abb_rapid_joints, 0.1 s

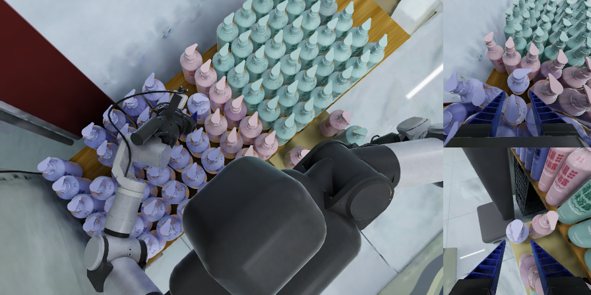R joints 44 -63 21 -68 28 -59 -75, -74 -389 108, 24 65 -72, 94 -35 0, 55. L joints -53 21 -50 -84 55 50 104, 413 -146 230, 23 -69 -68, -95 -32 0, 55. Camera 119 -17 1230, 12 -12 -99, -69 -72 0
T_ROB_R: MoveAbsJ [44.3,-63.2,20.7,-67.6,28.3,-59.2,-75.5], vmax, fine, tool0;
T_ROB_R: g_MoveTo 55.4;
T_ROB_L: MoveAbsJ [-52.9,21.0,-50.3,-83.6,54.6,49.6,103.8], vmax, fine, tool0;
T_ROB_L: g_MoveTo 55.4;

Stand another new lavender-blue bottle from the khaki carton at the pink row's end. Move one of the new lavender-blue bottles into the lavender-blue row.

T_ROB_R: MoveAbsJ [43.4,-62.4,21.3,-67.8,28.9,-58.3,-75.3], vmax, fine, tool0;
T_ROB_R: g_MoveTo 56.1;
T_ROB_L: MoveAbsJ [-53.4,19.6,-50.8,-81.3,54.4,48.6,104.1], vmax, fine, tool0;
T_ROB_L: g_MoveTo 56.0;
